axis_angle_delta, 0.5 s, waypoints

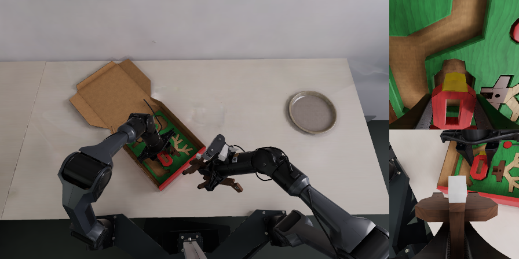R 172 -42 214, 7 67 -74, 79 -49 -37, 10. L 268 107 40, -22 -18 -96, 66 -75 -1, 40. Camera 7 -11 956, 37 -1 -93, -2 -100 0

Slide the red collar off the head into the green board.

right position: -2.0 0.4 -1.2; rotation: 0.26 -0.63 0.73 20.1; gripper: 0.0
left position: -0.1 0.0 0.0; rotation: -0.80 0.25 -0.54 0.2; gripper: 0.0
